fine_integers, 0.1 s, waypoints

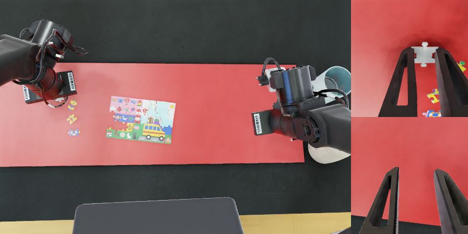R 293 -275 82, 25 3 -97, 15 -99 1, 30. L 369 190 25, 1 -1 -100, 19 -98 1, 18. Camera 150 -3 852, 19 -9 -98, -4 -100 8
29333,-27538,8245,-30950,-2397,-3909,2969,36918,18960,2478,31167,2995,170,1832

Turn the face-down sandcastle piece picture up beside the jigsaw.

29342,-27533,8210,-30990,-2313,-3956,3488,36932,18860,2550,31204,2629,296,1602
